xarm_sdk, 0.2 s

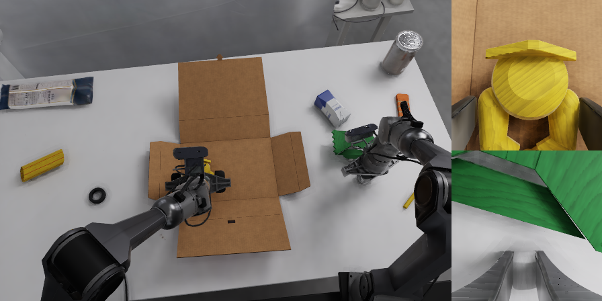R 284 -383 13, -8 -1 -100, 14 -99 0, 17. L 328 57 32, 51 -1 -86, -7 -100 -2, 79. Camera -2 3 875, 43 -3 -90, -12 -99 -3
right.set_servo_cartesian([284.1, -382.9, 12.9, 180.0, 4.5, 7.8])
right.set_gripper_position(138)
left.set_servo_cartesian([327.8, 56.8, 32.0, -178.3, -30.8, -4.6])
left.set_gripper_position(635)

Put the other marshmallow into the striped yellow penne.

right.set_gripper_position(131)
left.set_servo_cartesian([327.9, 57.2, 39.2, -180.0, -32.0, -4.1])
left.set_gripper_position(302)
